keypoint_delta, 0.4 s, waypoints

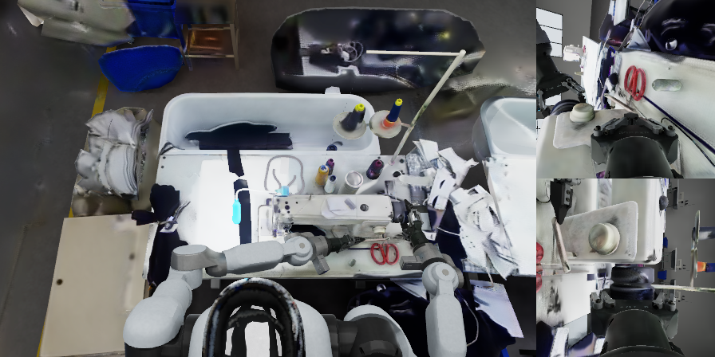R 458 1264 416, -10 43 90, -1 -90 43, 76. L 333 1364 330, 86 45 23, -41 89 -20, 0. Camera 1416, -1 92 39, 100 1 0

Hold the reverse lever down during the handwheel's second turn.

R501536490499437548500429493 L500504498498504499498504499
